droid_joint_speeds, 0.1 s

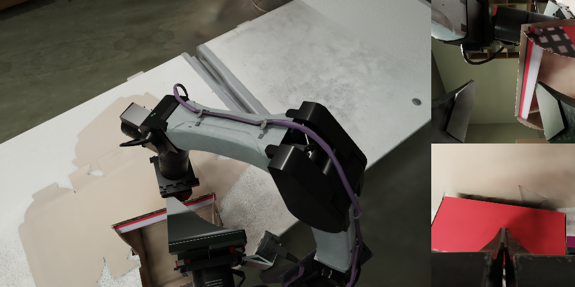R joints 27 115 88 -63 -14 42, 282 -18 76, -12 20 -97, -27 -95 -16, 0. L joints -77 67 26 37 -55 88, 217 -9 248, 93 -37 -4, -3 3 -100, 78. Camera 99 -1 685, 39 -25 -89, -54 -84 0

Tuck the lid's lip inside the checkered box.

[0.00, 0.00, 0.00, 0.00, 0.00, 0.00, 1.00, 0.00, 0.00, 0.00, 0.00, 0.00, 0.00, 0.11]
